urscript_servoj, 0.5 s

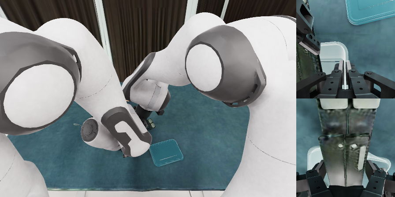R joints 19 19 10 -133 44 146 12, 421 54 66, -18 40 -90, -91 -41 0, 60. L joints -53 7 20 -153 -153 171 157, 338 70 51, 37 -29 -88, -93 -16 -34, 3. Camera -81 -11 752, 72 0 -69, -1 -100 -1
servoj([0.3358, 0.3382, 0.1784, -2.3152, 0.7630, 2.5533, 0.2058]) # right
rq_move(76) # right
servoj([-0.9227, 0.1298, 0.3490, -2.6681, -2.6630, 2.9846, 2.7385]) # left
rq_move(245) # left

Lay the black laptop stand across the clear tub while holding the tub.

servoj([0.3334, 0.3333, 0.1784, -2.3167, 0.7606, 2.5444, 0.2094]) # right
rq_move(28) # right
rq_move(248) # left
